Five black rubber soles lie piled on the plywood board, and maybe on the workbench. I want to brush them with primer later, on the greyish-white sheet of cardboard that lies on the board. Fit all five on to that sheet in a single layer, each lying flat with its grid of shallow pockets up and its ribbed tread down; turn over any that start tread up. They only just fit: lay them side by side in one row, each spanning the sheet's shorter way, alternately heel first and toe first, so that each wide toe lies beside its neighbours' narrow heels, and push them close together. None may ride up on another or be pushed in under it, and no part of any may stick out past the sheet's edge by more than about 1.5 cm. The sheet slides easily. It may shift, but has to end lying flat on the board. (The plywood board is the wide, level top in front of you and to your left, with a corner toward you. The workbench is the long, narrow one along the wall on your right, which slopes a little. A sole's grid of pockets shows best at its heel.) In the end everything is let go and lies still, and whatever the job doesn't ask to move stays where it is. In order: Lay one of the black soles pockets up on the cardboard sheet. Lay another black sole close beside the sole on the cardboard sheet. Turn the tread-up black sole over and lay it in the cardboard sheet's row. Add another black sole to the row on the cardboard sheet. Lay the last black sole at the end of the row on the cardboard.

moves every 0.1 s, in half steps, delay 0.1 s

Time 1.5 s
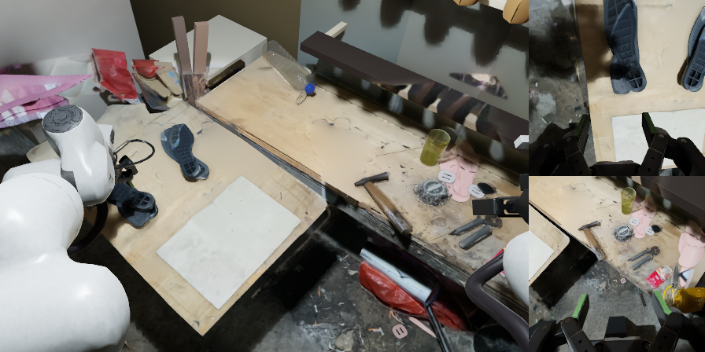C557 R610676347500588547600500499086e596632198 L408733389497599510565494576071e436611281

L466614619479450481500
L471592602483458485500
L476572586485466489500
L484542559491478493500
L493516541494486494500
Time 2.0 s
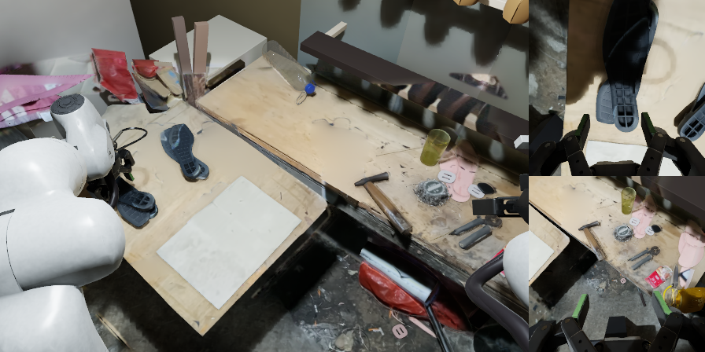C557 R610676347500588547600500499086e596632198 L403751403503600500545498589071e428623303

L500500524498490496500
L501492516498492496500
L503490512498494498500
L503492510
L503496508
